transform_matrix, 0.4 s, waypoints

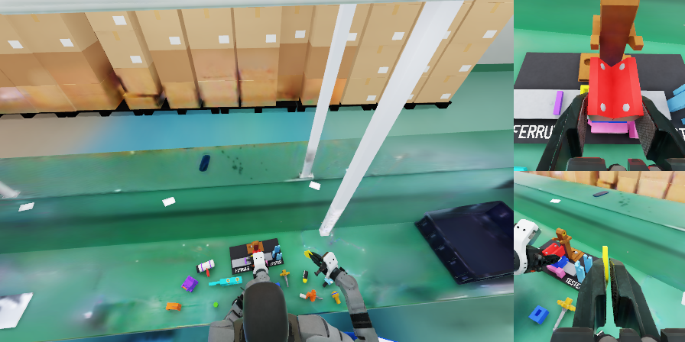R 259 -218 229, 79 56 -24, 58 -82 0, 4. L 320 7 67, 81 9 -58, 12 -99 1, 38. Camera -47 25 1129, 66 -4 -75, -7 -100 -1
right matrix: 0.202 0.578 0.791 0.259 0.138 -0.816 0.561 -0.218 0.970 -0.004 -0.245 0.229; gripper: 0.004
left matrix: 0.572 0.118 0.811 0.320 0.074 -0.993 0.092 0.007 0.817 0.007 -0.577 0.067; gripper: 0.038

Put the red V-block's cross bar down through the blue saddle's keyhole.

right matrix: 0.202 0.578 0.791 0.259 0.139 -0.816 0.561 -0.218 0.970 -0.003 -0.245 0.229; gripper: 0.000
left matrix: 0.576 0.129 0.807 0.321 0.082 -0.992 0.101 0.006 0.813 0.008 -0.582 0.064; gripper: 0.000
